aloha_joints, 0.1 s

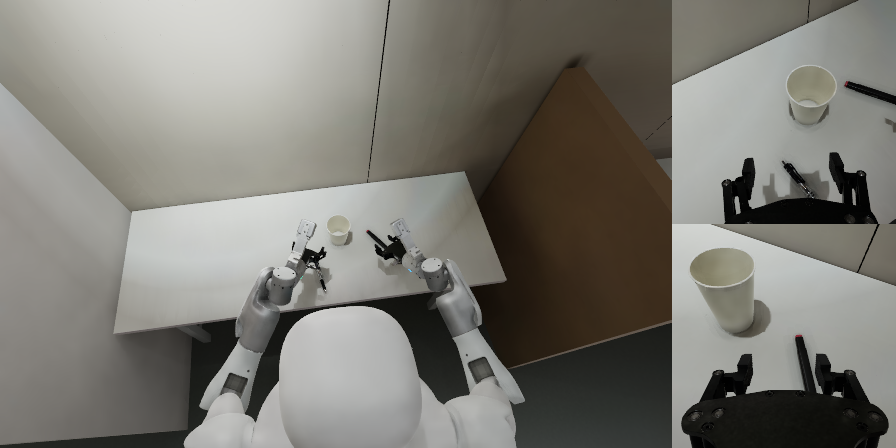R joints 20 30 -18 -92 21 42 17, 560 -179 140, 71 40 -58, 51 -86 4, 51. L joints -27 14 28 -106 -43 67 25, 532 74 213, 72 -27 -64, -38 -92 -3, 70. Camera 47 24 1247, 48 -3 -88, -8 -100 0
[-0.480, 0.242, 0.495, -1.842, -0.749, 1.176, 0.436, 1.00, 0.349, 0.521, -0.315, -1.604, 0.372, 0.726, 0.296, 0.73]

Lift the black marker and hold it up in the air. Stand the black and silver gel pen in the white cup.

[-0.734, 0.279, 0.674, -1.656, -1.499, 1.196, 1.100, 0.85, 0.519, 0.543, -0.419, -1.462, 0.346, 0.858, 0.397, 0.64]
